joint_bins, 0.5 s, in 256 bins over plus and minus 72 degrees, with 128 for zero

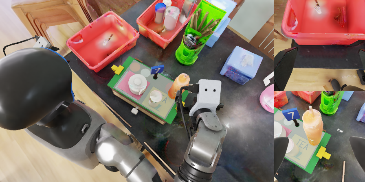R joints 54 -81 -93 -21 86 63 31, 227 -276 309, 73 31 -61, 37 -93 -4, 82. L joints 4 28 44 -29 2 52 -70, 223 273 149, 74 -32 -59, -37 -93 4, 82. Camera -4 -202 809, 31 15 -94, 43 -90 -1

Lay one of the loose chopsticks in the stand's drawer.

129 135 140 126 96 97 161 234 136 129 119 139 129 95 122 226
